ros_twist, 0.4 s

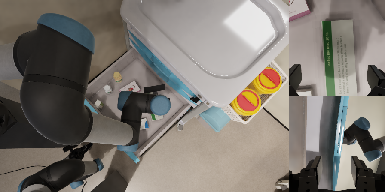R 118 20 -433, 75 -12 65, -64 11 76, 36. L 529 -73 -254, 13 21 -97, 84 -55 0, 78. Camera 350 -197 755, 16 17 -97, 73 -68 0

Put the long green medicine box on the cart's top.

right_twist: {linear: {x: 0.000, y: 0.000, z: 0.000}, angular: {x: 0.00, y: 0.00, z: 0.00}}
right_gripper: {position: 0.036}
left_twist: {linear: {x: 0.005, y: -0.026, z: -0.038}, angular: {x: 0.02, y: 0.00, z: 0.09}}
left_gripper: {position: 0.078}
